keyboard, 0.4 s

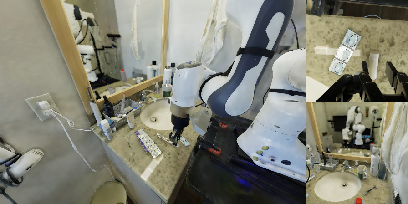R 110 400 323, 0 100 0, -57 0 -82, 34. Camera 440, 0 51 86, 100 0 0

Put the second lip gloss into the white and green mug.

> f11
